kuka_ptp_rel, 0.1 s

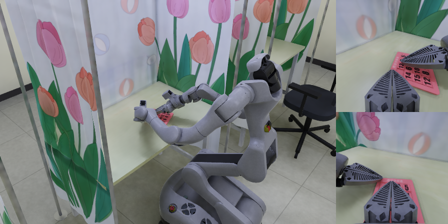R joints -63 -4 -14 -109 4 -61 2, 517 -70 38, 77 24 -59, 30 -95 0, 0. L joints 34 23 36 -72 -12 34 -42, 535 -9 26, 42 -65 -63, -84 -54 0, 0. Base. Camera -562 1311 1243, 47 -68 -56, -82 -57 0

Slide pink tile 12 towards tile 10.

R: PTP_REL {A1 -0.85, A2 0.11, A3 -0.01, A4 -2.48, A5 0.00, A6 -1.64, A7 -0.34}
